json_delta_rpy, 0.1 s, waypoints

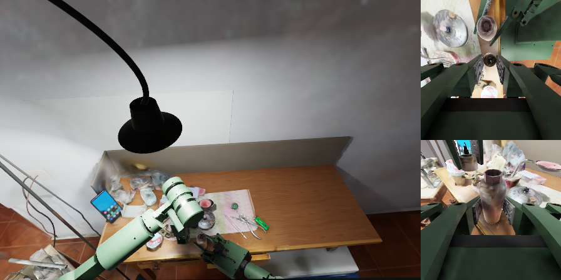R 401 45 49, 54 67 -50, 78 -63 0, 36. L 396 99 111, 0 0 -100, -100 6 0, 25. Base. Camera 111 -1 903, 71 0 -70, -1 -100 -1

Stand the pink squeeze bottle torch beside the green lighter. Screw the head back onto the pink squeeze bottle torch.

{"right": {"position": {"x": 0.1, "y": 0.1, "z": 0.1}, "rotation": {"roll": 0.3, "pitch": 0.2, "yaw": -0.1}, "grip": 0.35}, "left": {"position": {"x": -0.1, "y": -0.8, "z": 2.5}, "rotation": {"roll": -0.1, "pitch": 0.0, "yaw": 0.5}, "grip": 0.22}, "base": {"forward": -0.1, "left": 0.0, "turn_left": 0.0}}
